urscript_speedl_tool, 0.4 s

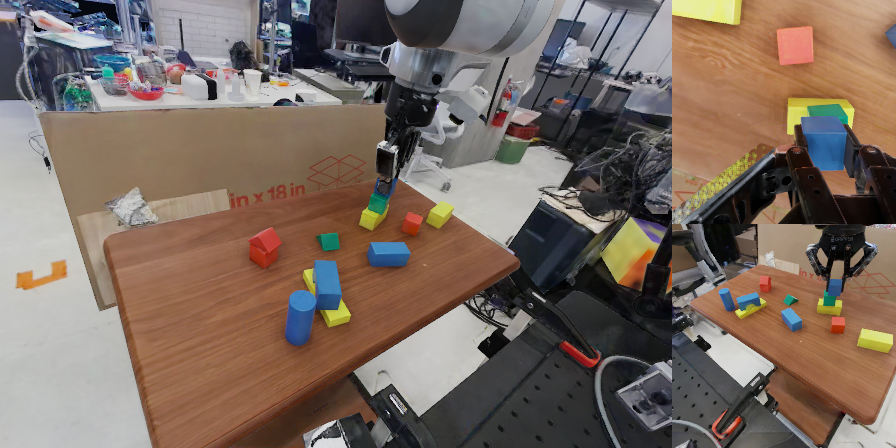R 135 250 509, -1 100 1, -49 0 -87, 29. Camera 333, 10 57 82, 99 -17 0

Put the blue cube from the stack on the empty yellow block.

speedl(in_tool([0.025, -0.029, -0.062, 0.00, 0.00, 0.00]), a=5)
rq_move(254)
